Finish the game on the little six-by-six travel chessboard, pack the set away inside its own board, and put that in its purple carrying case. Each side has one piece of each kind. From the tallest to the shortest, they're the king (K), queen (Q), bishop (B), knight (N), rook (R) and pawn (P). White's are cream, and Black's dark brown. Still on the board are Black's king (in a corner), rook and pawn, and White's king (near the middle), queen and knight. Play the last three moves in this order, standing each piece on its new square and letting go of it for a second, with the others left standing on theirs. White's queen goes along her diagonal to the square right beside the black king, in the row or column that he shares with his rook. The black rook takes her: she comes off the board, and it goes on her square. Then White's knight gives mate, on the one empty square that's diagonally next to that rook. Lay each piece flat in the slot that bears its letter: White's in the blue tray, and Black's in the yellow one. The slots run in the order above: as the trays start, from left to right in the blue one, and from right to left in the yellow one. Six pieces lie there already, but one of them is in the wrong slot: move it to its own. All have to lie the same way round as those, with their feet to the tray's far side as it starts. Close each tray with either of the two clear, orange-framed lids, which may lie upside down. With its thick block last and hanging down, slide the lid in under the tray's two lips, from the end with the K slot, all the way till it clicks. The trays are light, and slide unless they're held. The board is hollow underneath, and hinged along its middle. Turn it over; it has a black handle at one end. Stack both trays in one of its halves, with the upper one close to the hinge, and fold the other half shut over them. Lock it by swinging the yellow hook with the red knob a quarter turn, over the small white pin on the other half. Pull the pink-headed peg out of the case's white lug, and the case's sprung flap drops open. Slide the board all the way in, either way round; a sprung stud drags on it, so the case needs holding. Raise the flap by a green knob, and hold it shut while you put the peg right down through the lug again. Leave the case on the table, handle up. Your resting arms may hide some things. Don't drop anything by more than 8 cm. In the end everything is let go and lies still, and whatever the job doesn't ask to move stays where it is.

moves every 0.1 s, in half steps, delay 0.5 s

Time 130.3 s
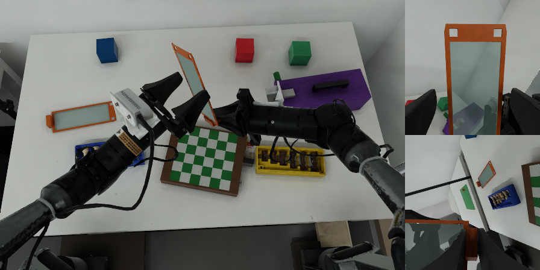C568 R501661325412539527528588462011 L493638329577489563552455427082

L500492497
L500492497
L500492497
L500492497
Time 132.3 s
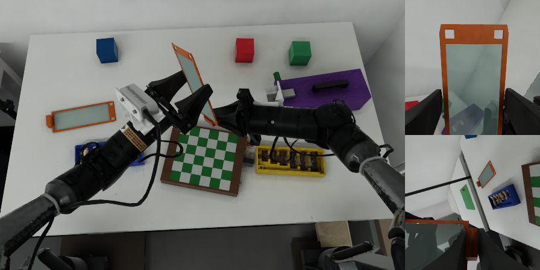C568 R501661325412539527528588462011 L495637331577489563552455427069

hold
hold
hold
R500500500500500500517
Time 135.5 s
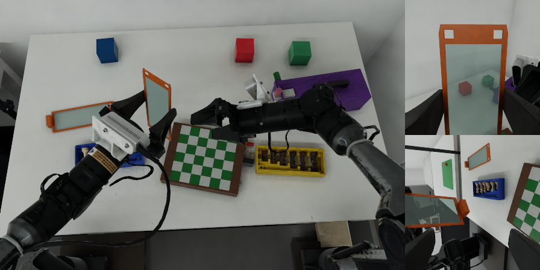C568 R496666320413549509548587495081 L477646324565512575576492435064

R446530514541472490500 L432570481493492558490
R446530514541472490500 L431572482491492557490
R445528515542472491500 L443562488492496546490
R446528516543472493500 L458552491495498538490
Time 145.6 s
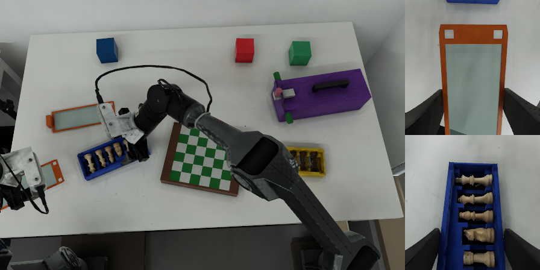C568 R442711321438575475462499593069 L394701300512599500543495410064

R501502494
R499502496
hold
hold
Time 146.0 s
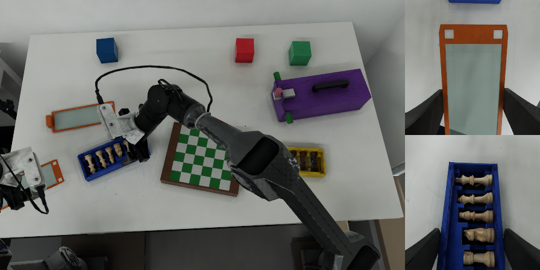C568 R442711321439575475461499592069 L394701300512599500543495410064

L516508507498500504490
L530512514497500505490
L527512514498500507490
L520510515499502508490
L514510514499502508490
L514510514501502507490
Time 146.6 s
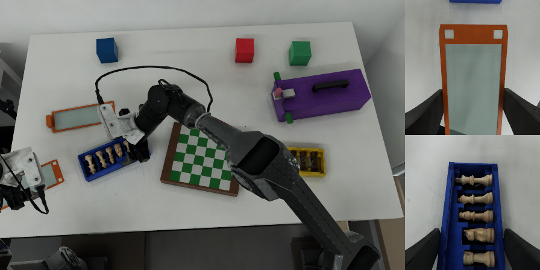C568 R443711321439575475461499592069 L395701300513599500543495410064

L509508514501502507490
L506508511501502507490
L505506512502502506490
L506506511
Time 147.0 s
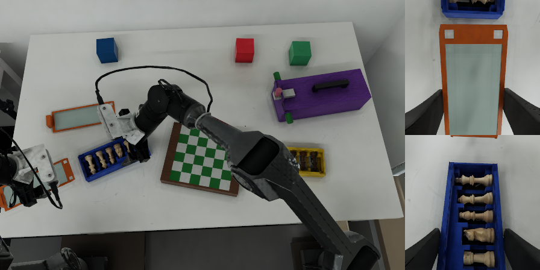C568 R443711321439575474461500592069 L400703301512599498543493410064

L506506511
L507506512
L503506510
L498504510
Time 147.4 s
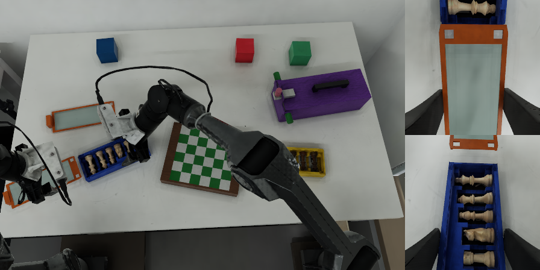C568 R443711321439575474461500592069 L403704303511599497543492410064

L495502507
L494500508
L492500506
L492500506
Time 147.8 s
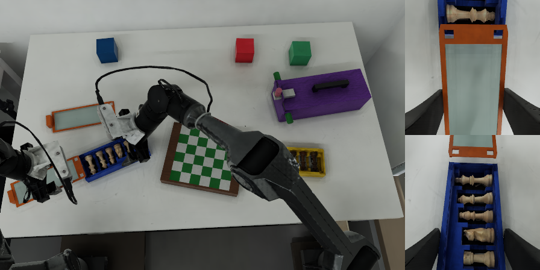C568 R443711321439575474461500592069 L406705304511599497543492410063

L494500505
L495500504
hold
hold
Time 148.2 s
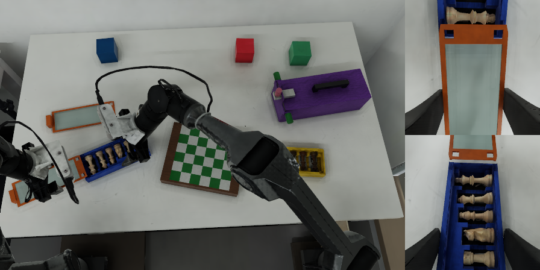C568 R443711321439575474461500592069 L406705304510599497543492410063

hold
hold
hold
L502506499
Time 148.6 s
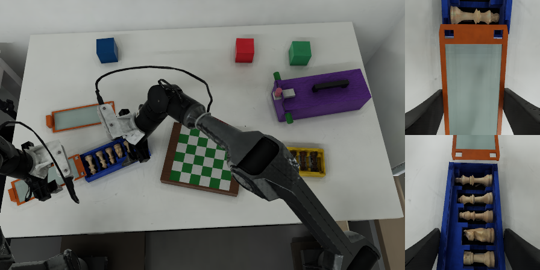C568 R443711321439575474461500592069 L405705305509600498543494410063

L502512499500504500490
L502512499
L502512499
L503512500
L503514500
L504514499
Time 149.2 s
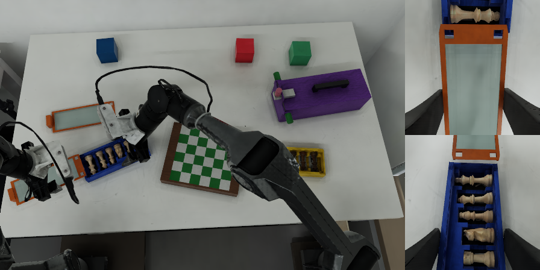C568 R443711321439575474461500592069 L405705305509600498543494410063

L504508499
L503504500
L504502502
L504502502
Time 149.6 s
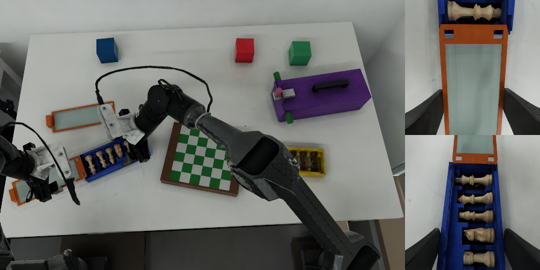C568 R443711321439575474461500592069 L405707304508600498542494409063

L504502502
L503502500
L504502499
hold
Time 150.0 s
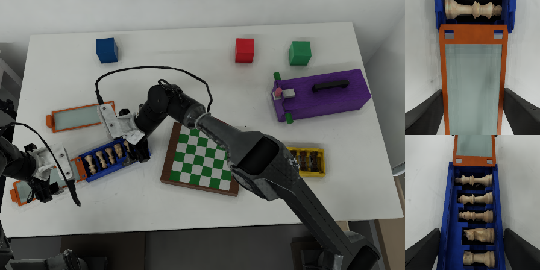C568 R443711321439575474461500592069 L405708304508600497542494409063

hold
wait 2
L506500501
L511500504
L517500504
